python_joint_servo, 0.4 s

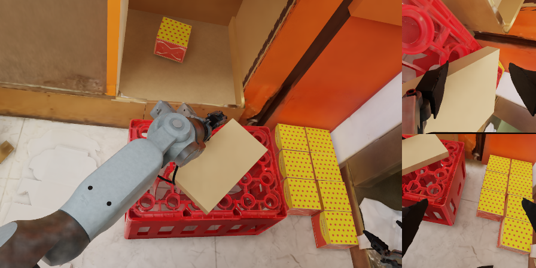R joints -108 82 74 135 11 -34 -47, 289 -342 261, 77 20 -60, 24 -97 0, 92. L joints 27 -67 22 -76 -127 7 -33, 596 -35 98, 51 -55 -66, 45 -49 75, 64. Camera 120 215 863, 50 -22 -84, -3 -97 24
right.servo_j([-1.889, 1.425, 1.294, 2.364, 0.198, -0.596, -0.813])
right.gripper.move(0.092)
left.servo_j([0.470, -1.165, 0.388, -1.334, -2.213, 0.130, -0.580])
left.gripper.move(0.064)

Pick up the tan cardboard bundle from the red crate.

left.servo_j([0.522, -1.162, 0.416, -1.433, -2.174, 0.152, -0.606])
